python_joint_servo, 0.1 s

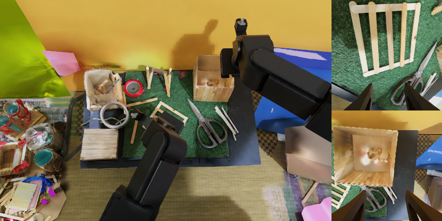R joints -75 22 83 -72 -78 -51 69, 600 -142 215, 31 -3 -95, -1 -100 3, 50. L joints 27 5 -27 86 47 82 -52, 480 32 80, 40 -24 -89, 71 -54 46, 40. Camera 174 66 846, 44 -2 -90, -3 -100 2
right.servo_j([-1.307, 0.376, 1.456, -1.264, -1.359, -0.884, 1.196])
right.gripper.move(0.050)
left.servo_j([0.471, 0.091, -0.476, 1.505, 0.817, 1.427, -0.900])
left.gripper.move(0.040)

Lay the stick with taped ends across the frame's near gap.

left.servo_j([0.466, 0.085, -0.472, 1.522, 0.821, 1.421, -0.903])
